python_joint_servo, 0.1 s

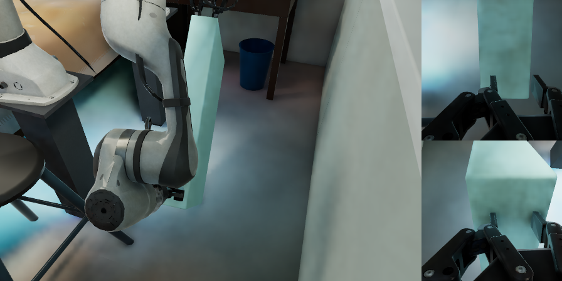R joints -101 -67 -93 -156 -105 88 -38, -375 -163 619, -7 53 -85, 99 11 -1, 44. L joints 12 -74 143 -102 85 97 5, -452 367 369, 8 -72 -69, -99 -11 0, 44. Camera -727 825 1011, 23 -70 -67, -95 -32 1
right.servo_j([-1.767, -1.165, -1.621, -2.723, -1.830, 1.539, -0.669])
right.gripper.move(0.044)
left.servo_j([0.209, -1.297, 2.495, -1.776, 1.477, 1.699, 0.096])
left.gripper.move(0.044)

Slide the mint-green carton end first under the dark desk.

right.servo_j([-1.738, -1.167, -1.652, -2.720, -1.829, 1.533, -0.643])
left.servo_j([0.147, -1.383, 2.515, -1.670, 1.480, 1.690, 0.097])
